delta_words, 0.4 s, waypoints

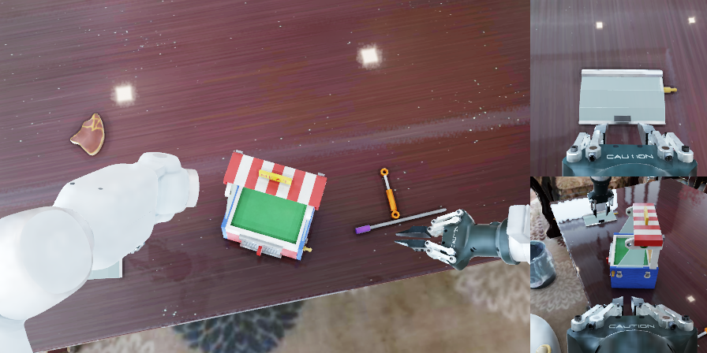R 227 970 263, -74 64 20, 26 0 97, 12. L -273 1102 301, -39 92 -1, -9 -2 100, 43. Camera 1148, 0 93 36, 100 0 0

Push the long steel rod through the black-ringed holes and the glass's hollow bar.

R right 0 tipaway 0 open 1 L left 12 down 26 near 1 tipaway 0 open 1
